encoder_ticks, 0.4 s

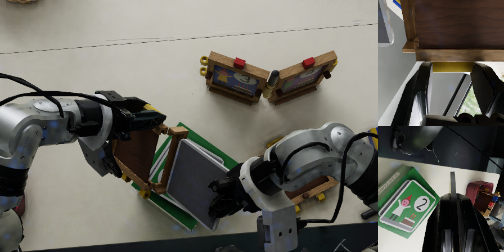R joints -90 -68 61 -16 31 -49 74, 164 -28 237, -28 58 -77, -22 74 64, 4. L joints -84 65 -43 14 80 -74 21, 321 58 220, 23 -75 -62, 64 60 -48, 37. Camera 85 14 946, 28 -2 -96, -6 -100 0
1025,1273,2739,1871,2396,1492,2894,4,1092,2784,1555,2210,2958,1203,2290,37

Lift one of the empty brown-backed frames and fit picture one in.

1005,1333,2746,1887,2382,1541,2887,0,1092,2784,1555,2210,2958,1203,2290,0
